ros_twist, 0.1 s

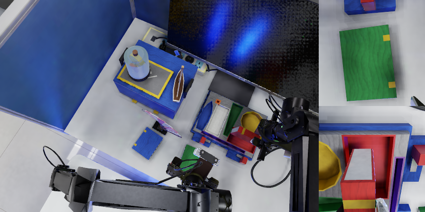R 401 -246 108, 0 9 -100, -100 3 0, 22. L 212 -89 91, 42 9 -90, -7 -99 -13, 86. Camera 176 10 828, 25 12 -96, 42 -91 0

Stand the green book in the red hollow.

right_twist: {linear: {x: 0.000, y: 0.000, z: 0.000}, angular: {x: 0.00, y: 0.00, z: 0.00}}
right_gripper: {position: 0.011}
left_twist: {linear: {x: -0.007, y: 0.006, z: -0.012}, angular: {x: -0.42, y: 0.21, z: 0.39}}
left_gripper: {position: 0.087}
